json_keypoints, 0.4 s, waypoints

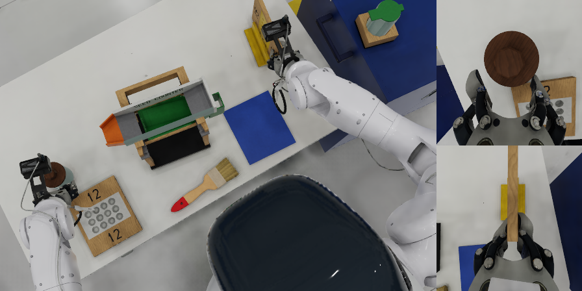R 518 -363 99, 68 -16 -72, -24 -97 0, 12. L 547 324 44, 49 -8 -87, -29 -95 -8, 89. Camera 195 47 1314, 16 -11 -98, -56 -83 0
{"right": {"points": [437.1, -343.4, 184.9, 522.2, -347.6, 98.9, 514.5, -378.6, 98.8]}, "left": {"points": [487.7, 333.0, 148.1, 531.3, 271.5, 40.0, 562.8, 375.6, 48.5]}}

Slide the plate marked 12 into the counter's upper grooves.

{"right": {"points": [436.3, -343.1, 185.2, 524.2, -335.7, 99.2, 510.9, -389.7, 98.9]}, "left": {"points": [487.6, 333.1, 128.0, 531.2, 270.9, 20.0, 562.9, 376.2, 28.5]}}
